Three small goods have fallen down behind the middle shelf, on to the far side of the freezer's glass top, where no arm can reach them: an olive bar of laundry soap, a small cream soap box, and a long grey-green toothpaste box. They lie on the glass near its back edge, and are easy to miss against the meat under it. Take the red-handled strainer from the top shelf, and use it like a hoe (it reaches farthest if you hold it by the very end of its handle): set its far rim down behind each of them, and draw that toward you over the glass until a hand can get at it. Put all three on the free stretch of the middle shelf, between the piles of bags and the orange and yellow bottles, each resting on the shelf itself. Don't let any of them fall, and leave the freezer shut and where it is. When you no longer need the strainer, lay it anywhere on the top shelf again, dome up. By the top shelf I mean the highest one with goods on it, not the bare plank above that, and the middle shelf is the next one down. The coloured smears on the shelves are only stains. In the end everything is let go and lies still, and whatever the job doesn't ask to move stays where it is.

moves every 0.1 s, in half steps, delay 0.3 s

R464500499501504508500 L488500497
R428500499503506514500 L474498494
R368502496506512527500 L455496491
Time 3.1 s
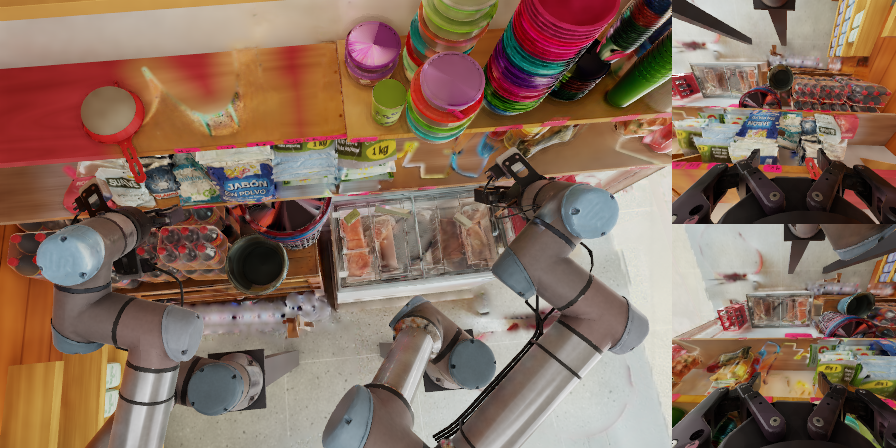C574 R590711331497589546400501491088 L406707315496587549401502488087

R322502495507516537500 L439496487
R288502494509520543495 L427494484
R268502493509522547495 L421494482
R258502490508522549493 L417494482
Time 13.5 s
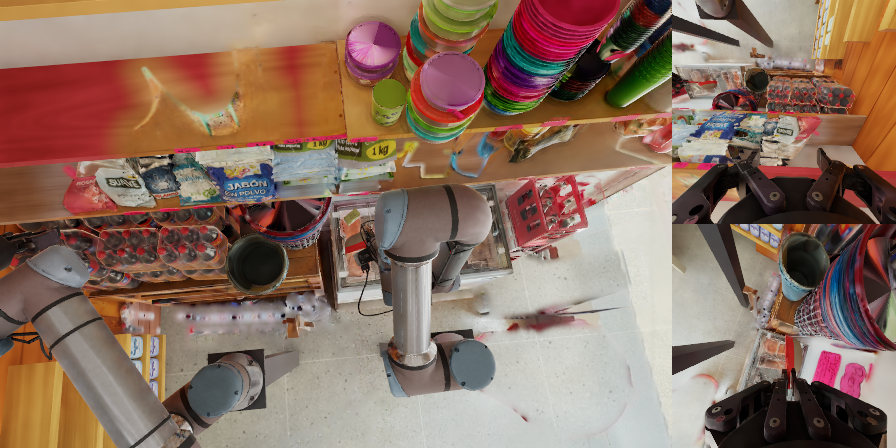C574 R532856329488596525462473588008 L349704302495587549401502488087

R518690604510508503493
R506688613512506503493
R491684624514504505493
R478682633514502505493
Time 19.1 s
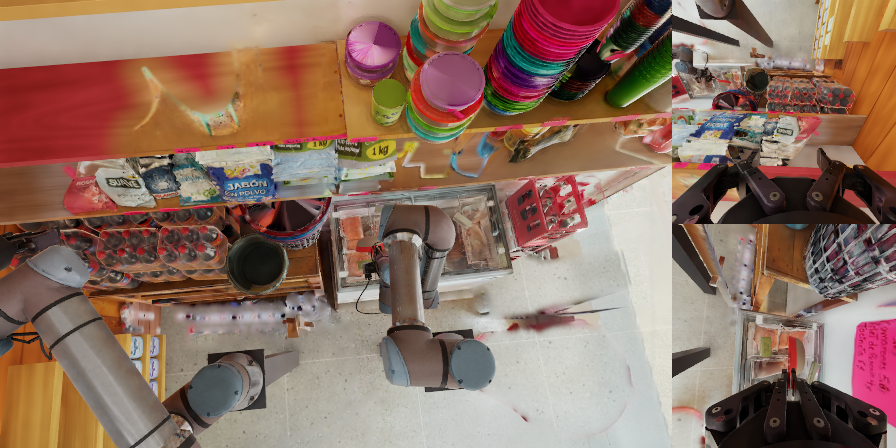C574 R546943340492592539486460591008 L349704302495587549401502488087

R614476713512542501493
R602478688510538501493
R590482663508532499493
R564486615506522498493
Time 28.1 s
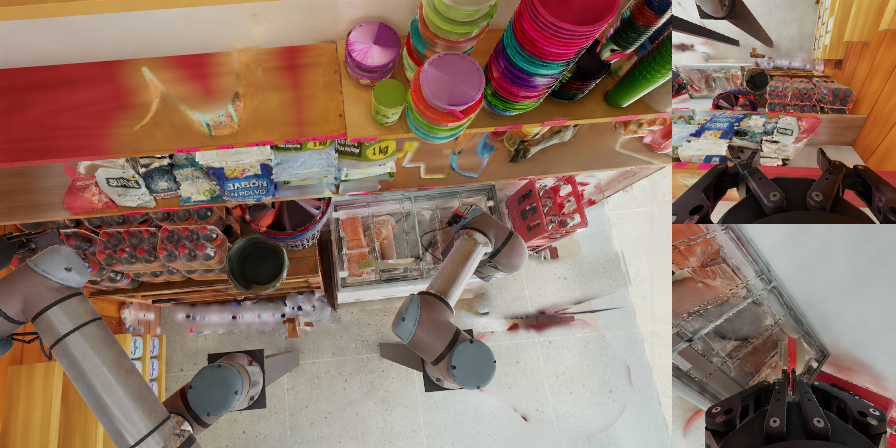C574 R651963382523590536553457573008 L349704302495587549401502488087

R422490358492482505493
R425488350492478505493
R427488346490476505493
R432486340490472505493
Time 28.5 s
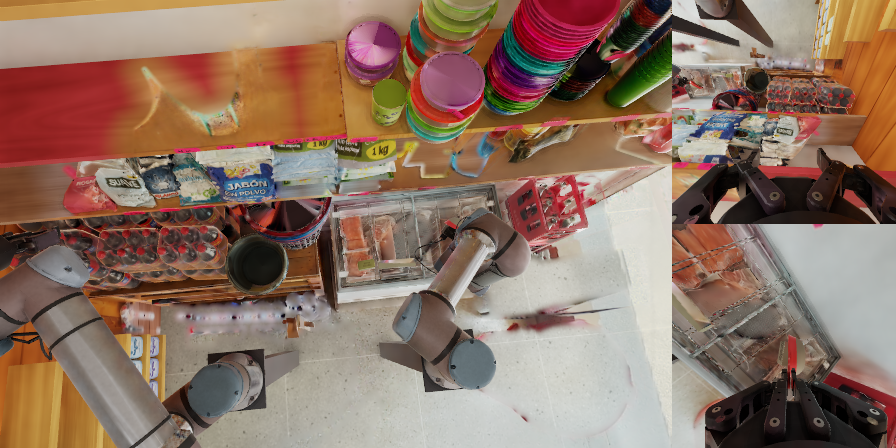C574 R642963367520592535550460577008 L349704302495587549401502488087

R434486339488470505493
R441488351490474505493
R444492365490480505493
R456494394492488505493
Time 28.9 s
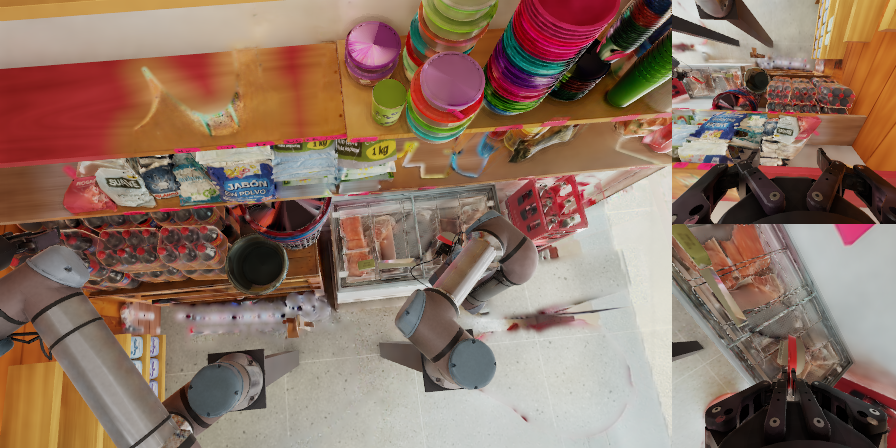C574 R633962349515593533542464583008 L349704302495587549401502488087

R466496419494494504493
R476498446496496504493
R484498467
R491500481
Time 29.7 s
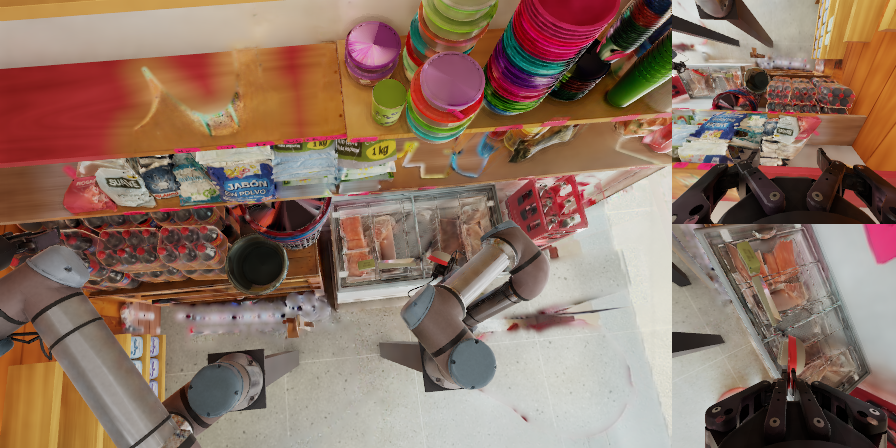C574 R625960328509595529534470589008 L349704302495587549401502488087

R498502498
hold
hold
hold
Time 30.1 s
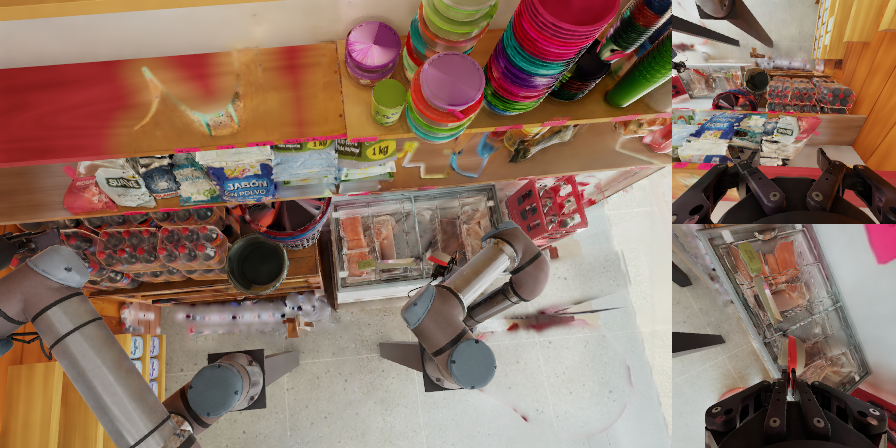C574 R625960327509595529534470589008 L349704302495587549401502488087

hold
R505472512
R508444523502500498493
R499402534502496498493
R489368543504492496493
R455346541500484498493
R427334537498478498493
R388332524494470500493
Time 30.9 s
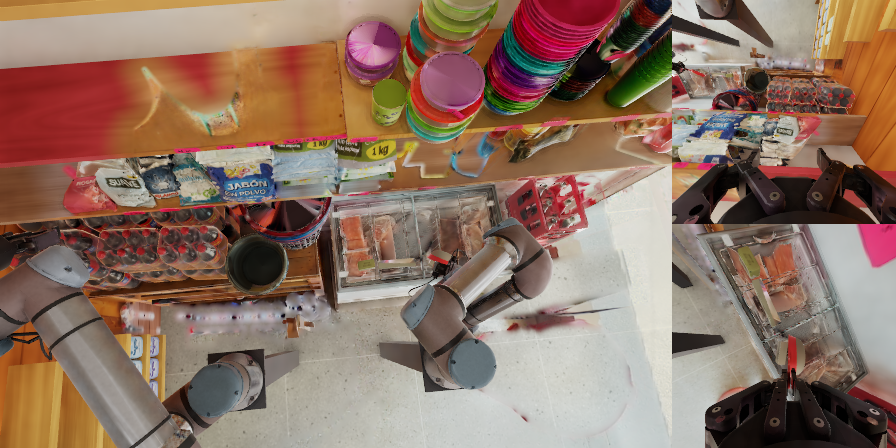C574 R625955329509595529534470589008 L349704302495587549401502488087

R357334513490462499493
R335336506488458499493
R321336501486454499493
R316336498486452499493
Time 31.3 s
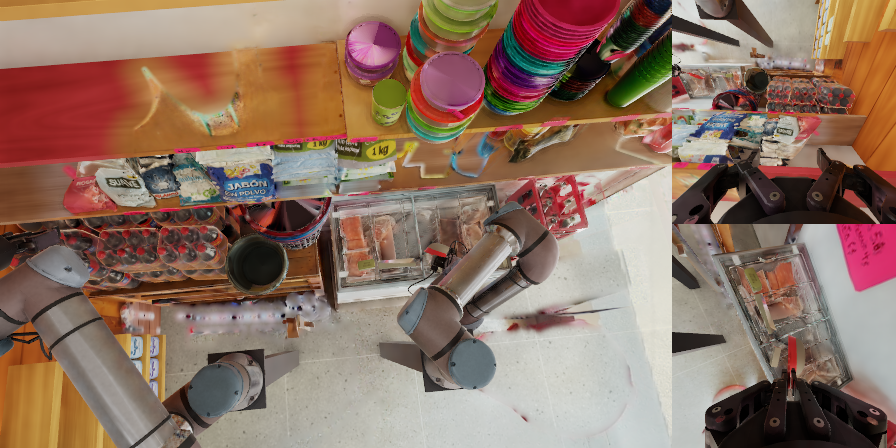C574 R617936333507596529526470592008 L349704302495587549401502488087

R312336496486452499493
R314334492486452501493
R316332490488452501493
R322328487488454501493
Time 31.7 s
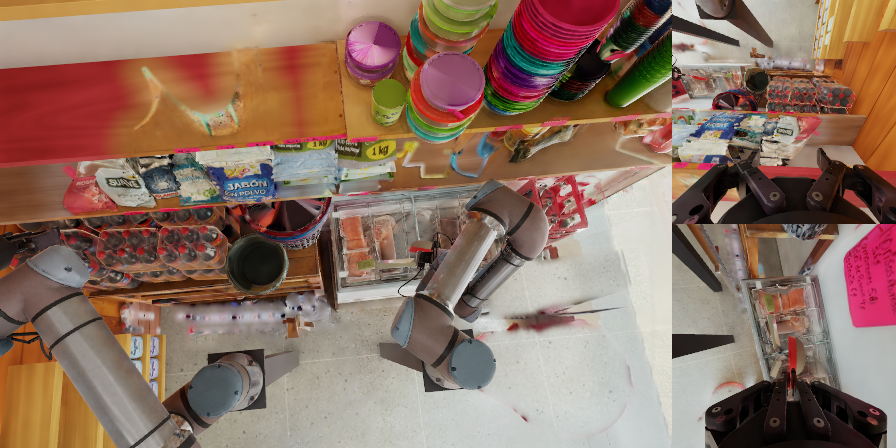C574 R596917334502597524509475597008 L349704302495587549401502488087

R329324485490456501493
R335318482492458499493
R341314480494458500493
R349308477496460500493
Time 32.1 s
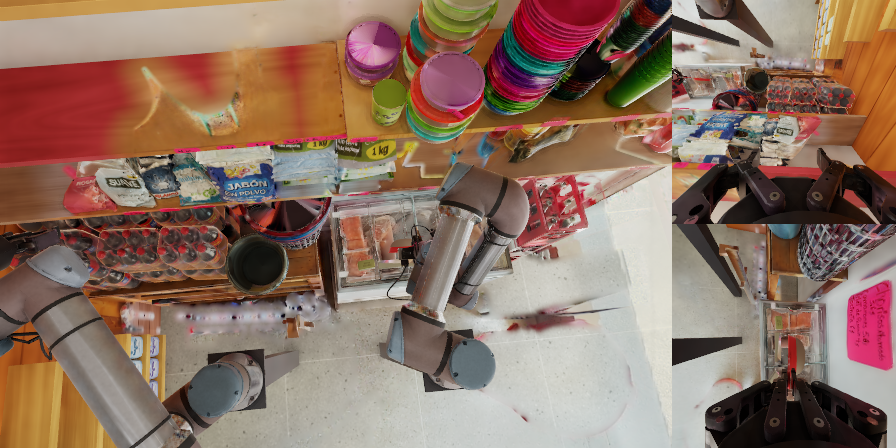C574 R574897334497598519489481598008 L349704302495587549401502488087

R357304475496462502493
R366298472498464502493
R372292470500466502493
R380286469502468504493
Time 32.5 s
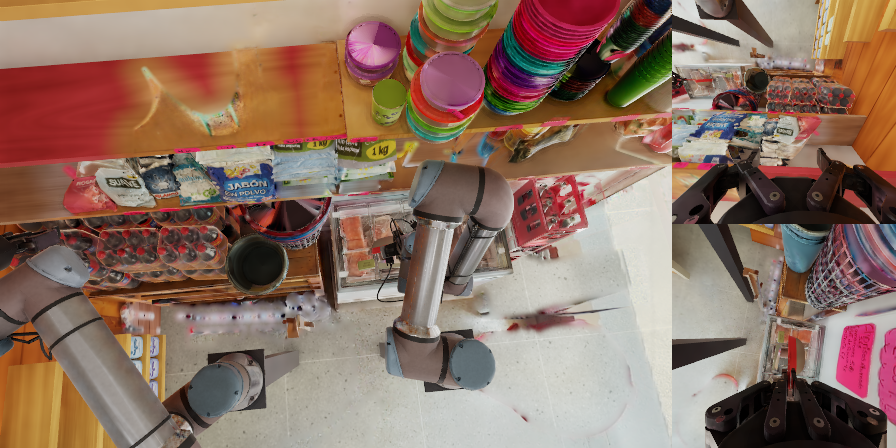C574 R555874332494599515472484595008 L349704302495587549401502488087

R386282465504468504493
R390278464506470504493
R395276462506470504493
R397276462506472504493
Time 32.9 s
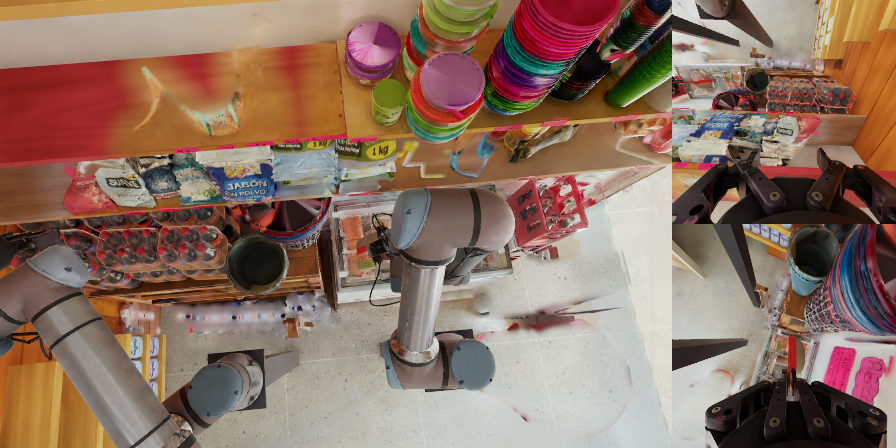C574 R540850329491599514459484590008 L349704302495587549401502488087

R397274462506472504493
R398272464508472505493
R398272464508472505493
R400272464512472507493
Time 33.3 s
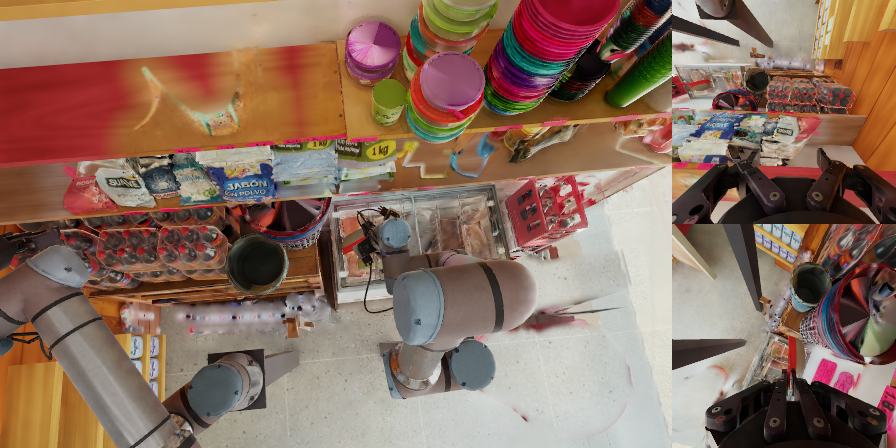C574 R527823326487598514448481584008 L349704302495587549401502488087

R403272463513474511493
R405274463519476515493
R407274463523476520493
R411278461526478526493
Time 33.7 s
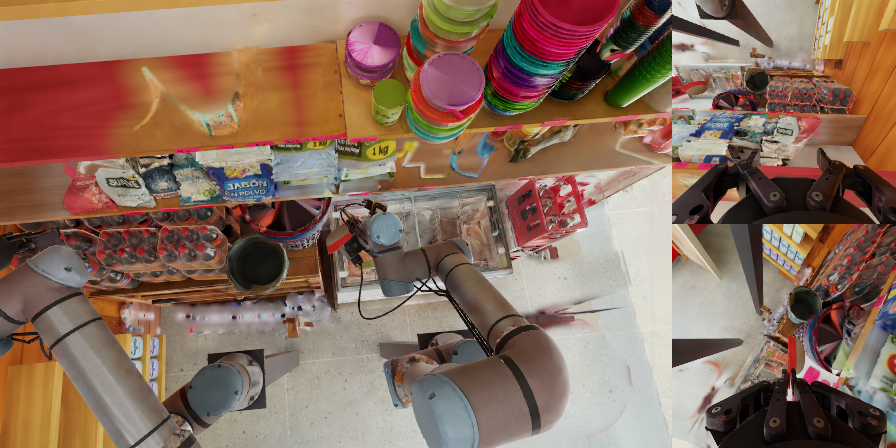C574 R515796322484597516440478576008 L349704302495587549401502488087

R413278461530480532493
R417282462535482539493
R419282460539482543493
R423284460544484549493
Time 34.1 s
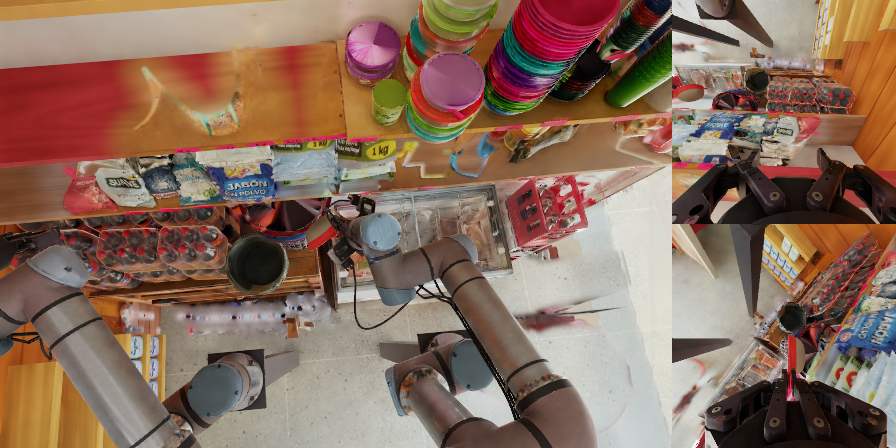C574 R503770318474594522435466568008 L349704302495587549401502488087

R425284460548486554493
R429286459554488560493
R431286459555490564493
R431300463557490566493
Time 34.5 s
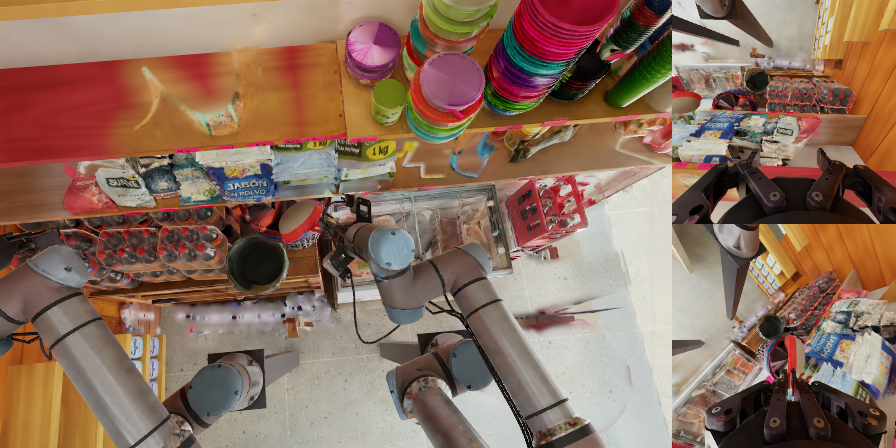C574 R493744314457584533438446556008 L349704302495587549401502488087

R428310471555490566493
R420342494552492562493
R411370515548492558493
R396416554540494549493
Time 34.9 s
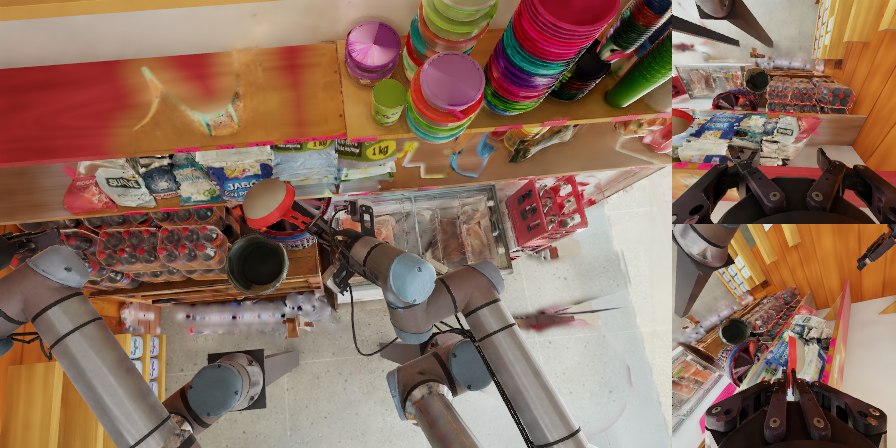C574 R485719310436560548454420539008 L349704302495587549401502488087

R383452584533496543493
R369492617528496534493
R357518642522498530493
R350538659518498525493
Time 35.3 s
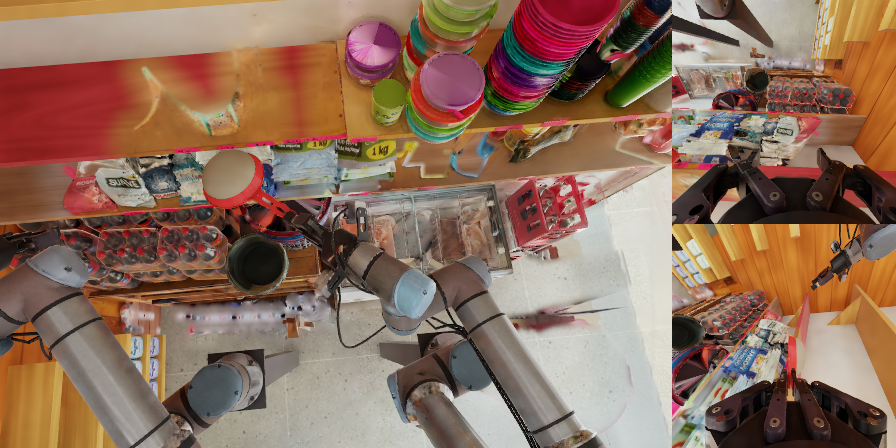C574 R474702312423533555474405520008 L349704302495587549401502488087

R347552669516500523493
R358558660514500521493
R369562647513500517493
R397564617511500513493
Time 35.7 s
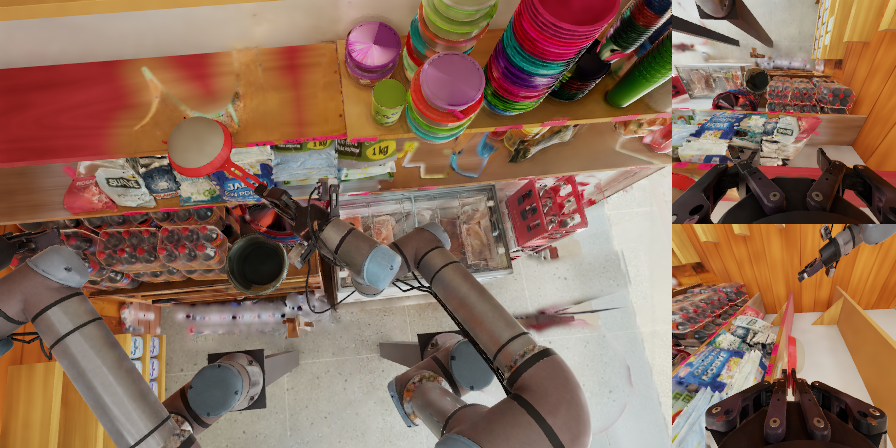C574 R457703328419517557487401510008 L349704302495587549401502488087

R419562588507500511493
R443562562506500506493
R461560543
R474552530
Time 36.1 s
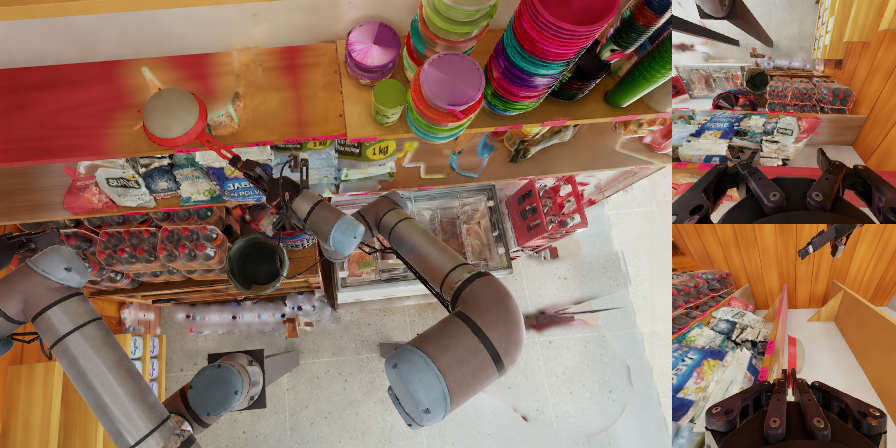C574 R442710347419508558494400505008 L349704302495587549401502488087

R480544521
R487530513
R492518505
R496508502
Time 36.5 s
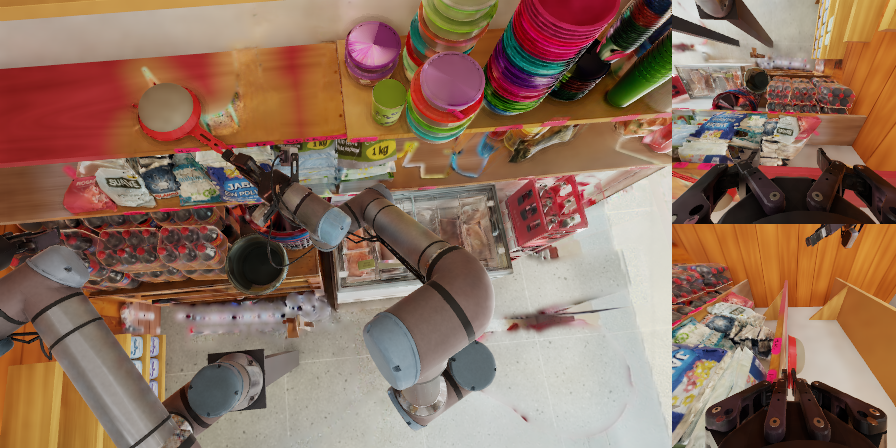C574 R436717353418505558496400503008 L349704302495587549401502488087

hold
hold
hold
hold
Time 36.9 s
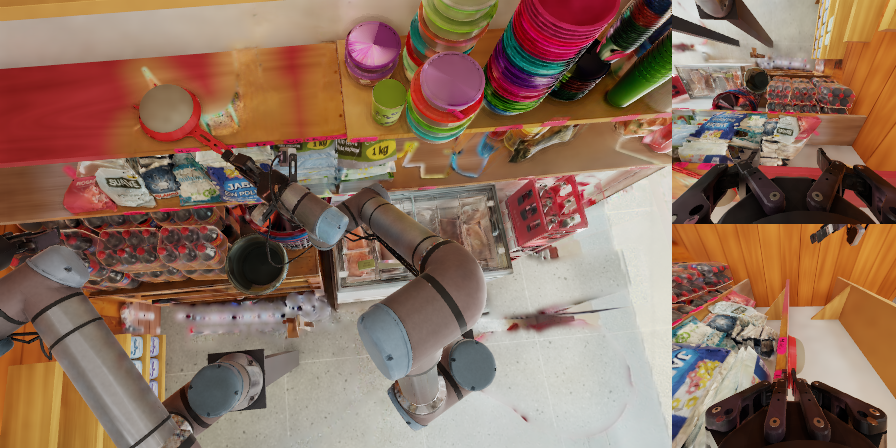C574 R435720354418505558496400503008 L349704302495587549401502488087

R500498500500500500533
R502498498500500500533
R513498491500500500535
R523498484500500500535
R555500464498500496534
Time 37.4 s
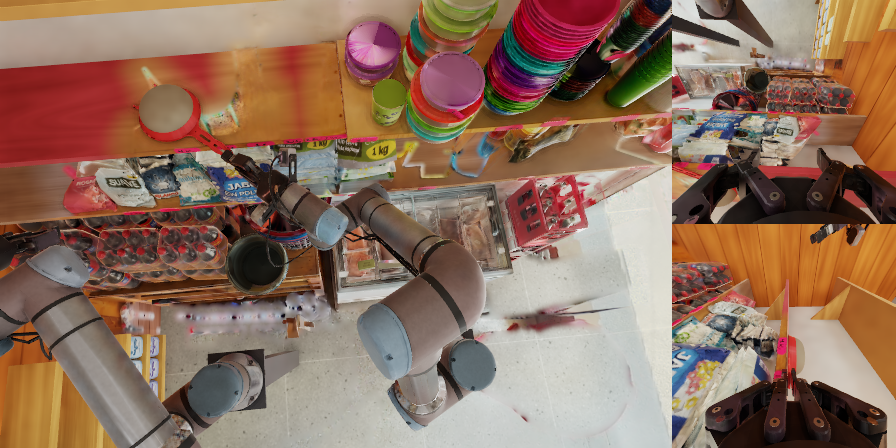C574 R435720354418505558496400503008 L349704302495587549401502488087

R584504446494500494518
R620520431484502479509
R646534421474506466508
R669556418463508453500
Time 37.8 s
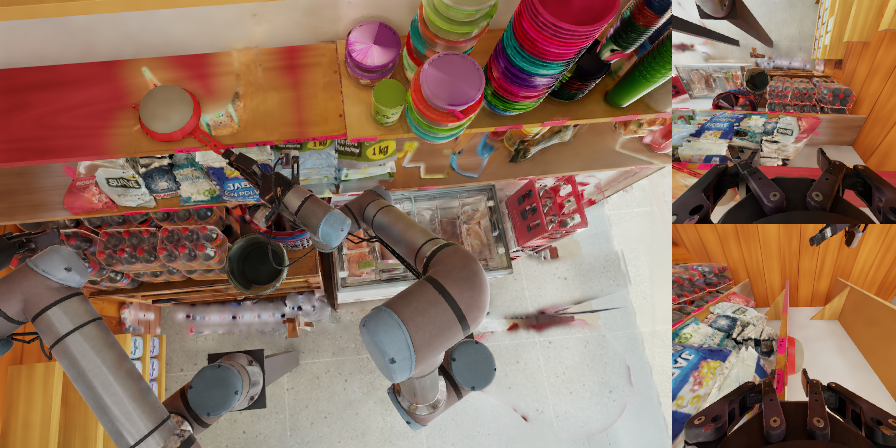C574 R437720352418505558496400503042 L349704302495587549401502488087

R681574419456510447500
R686596426452512444500
R688610432450514446500
R685628446452516450500
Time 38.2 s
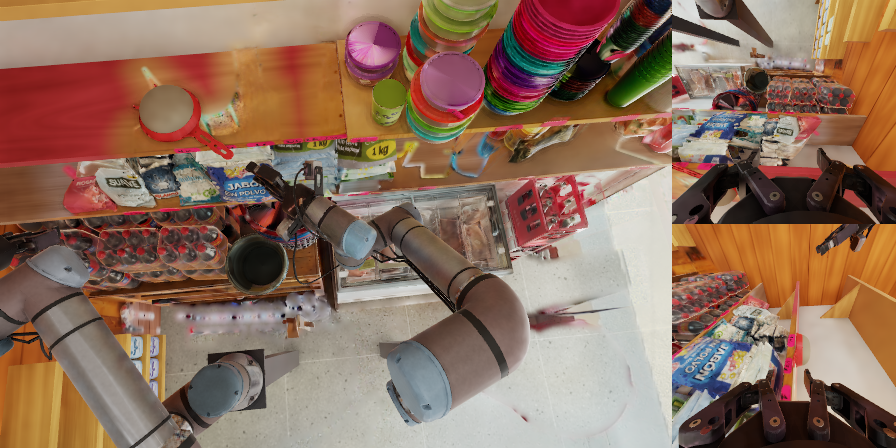C574 R454723344421520558484402512050 L349704302495587549401502488087

R680638455453518456500
R675654471457518463500
R670664483458520469500
R665676494462522475500
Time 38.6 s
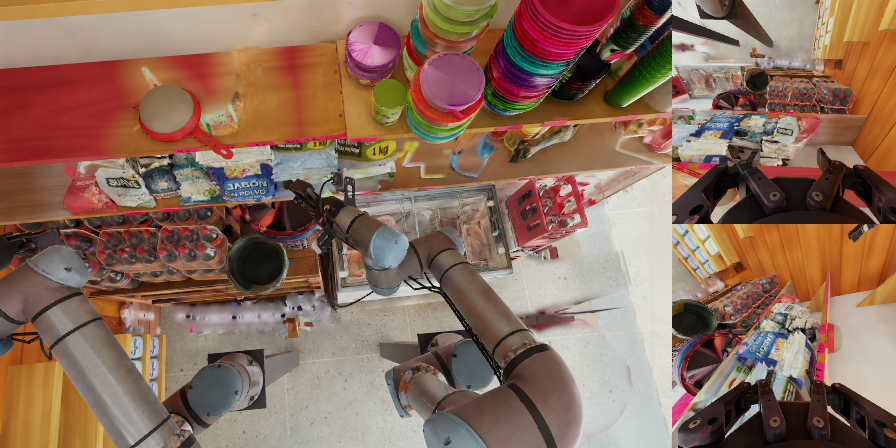C574 R476735336432548555464413532051 L349704302495587549401502488087

R660682502463524479500
R658688508465526481500
R656690512465526483500
R655692514465526485500
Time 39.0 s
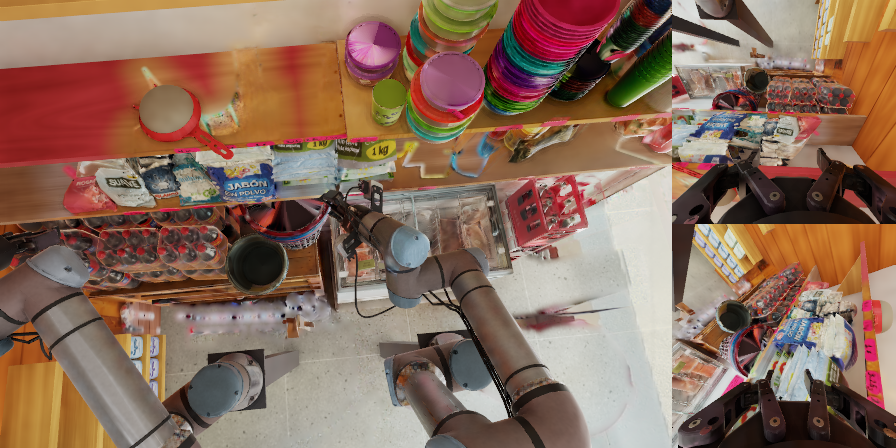C574 R497754334445566551456425550051 L349704302495587549401502488087

R655694514465526485500
R655692514467526485500
R655692514467526485500
R655692514467526485500
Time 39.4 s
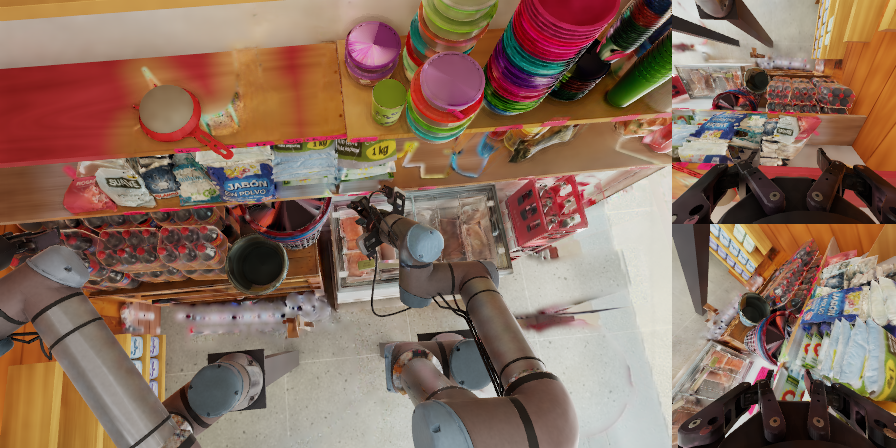C574 R515776336456577546457437565051 L349704302495587549401502488087

R653692514467526485500
R647696513467524485500
R644698511467524487500
R634702510469522490500
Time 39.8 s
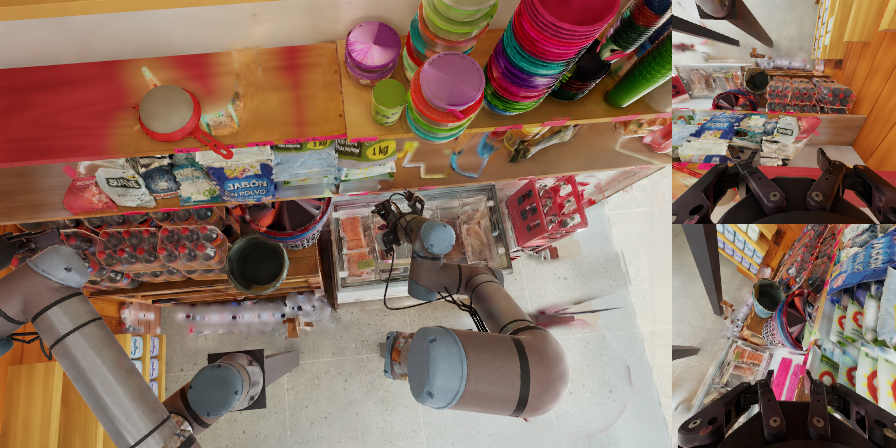C574 R534800339465585539461449577051 L349704302495587549401502488087

R625704511471522492500
R614708511472520496500
R604712508472518498500
R592716507474516502507
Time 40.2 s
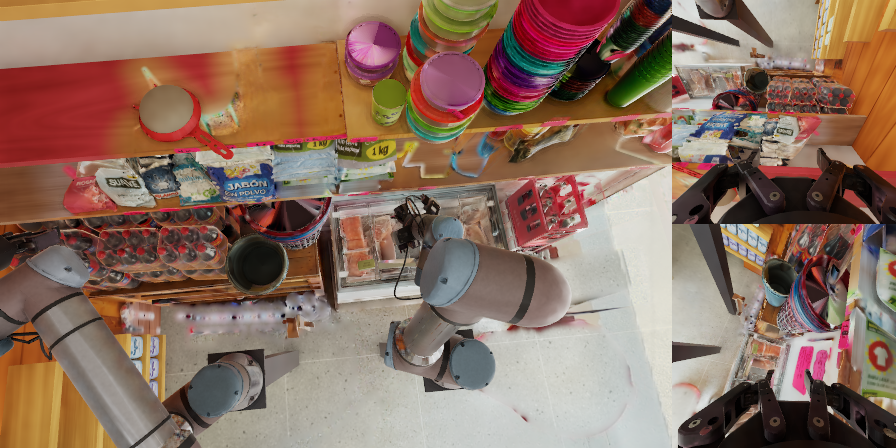C574 R551823341474592530467462587051 L349704302495587549401502488087

R582720504476514504507
R570726503477512508510
R560730502479510510510
R548734500481510513510
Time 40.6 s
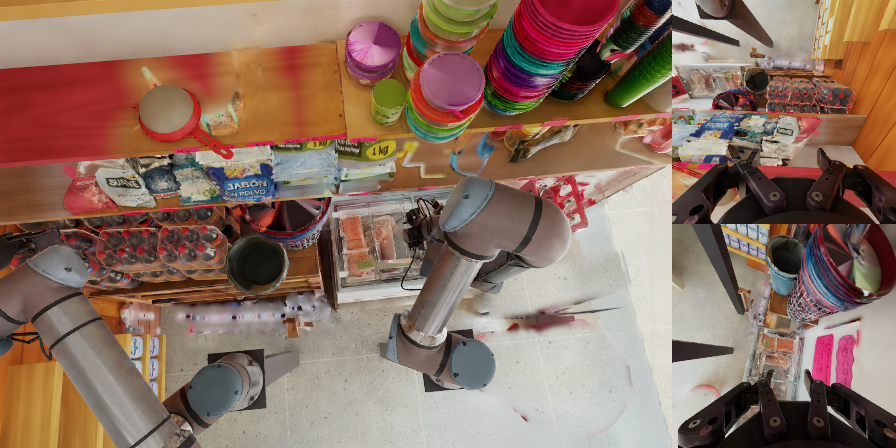C574 R564848342477595521474473593051 L349704302495587549401502488087

R538738499483508515507
R530740498483508517509
R524742498485506519508
R522744498484506521510
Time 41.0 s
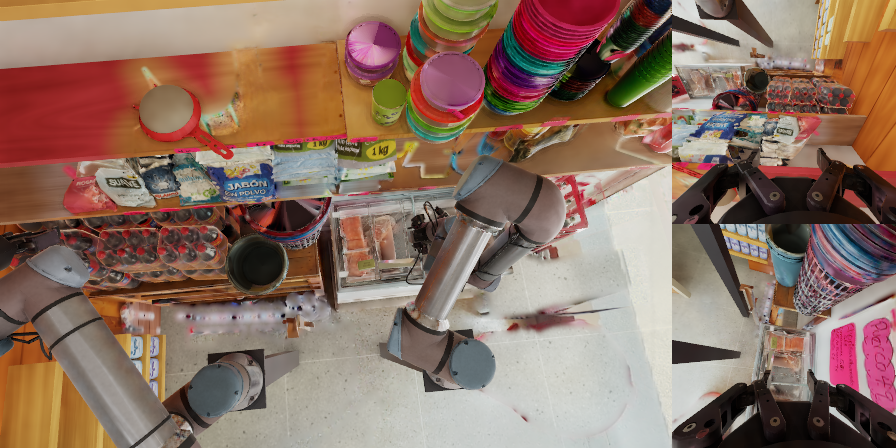C574 R572876343474596514479481596060 L349704302495587549401502488087

R520744498484506521508
R520744498484506521510
R520744498484506521508
R520744498482506521510
